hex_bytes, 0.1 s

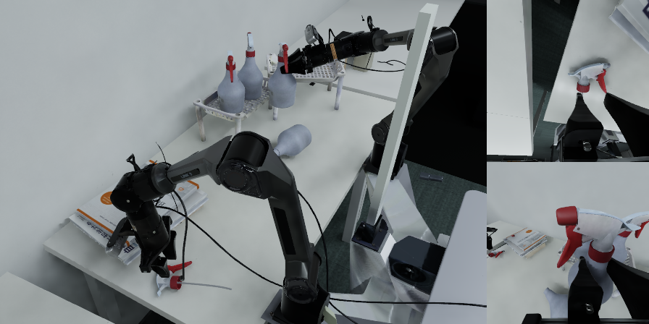R 123 560 1180, -94 34 4, 5 2 100, 35. L -170 758 599, 19 98 -4, 21 0 98, 39. Camera 834, 0 62 79, 100 0 0

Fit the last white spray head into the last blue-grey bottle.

82B9157CF71C7F3843FFF80680180180080080099A
